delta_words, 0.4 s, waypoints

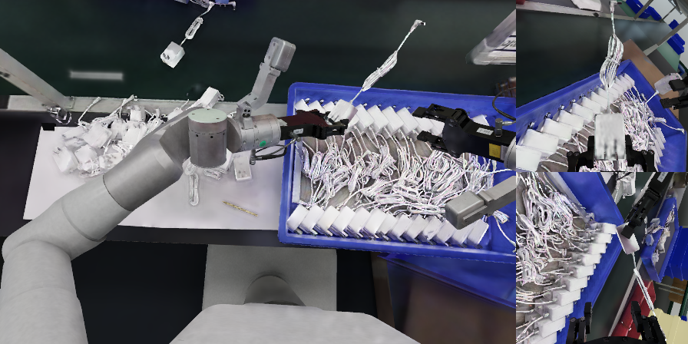R 289 545 212, -57 64 52, -43 -77 48, 49. L 142 598 244, 88 38 28, 46 -62 -64, 36. Camera 767, -1 97 23, 100 1 0

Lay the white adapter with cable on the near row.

R left 97 down 5 away 22 tipaway 9 ccw 18 tipright 12 close 2 L right 0 close 36
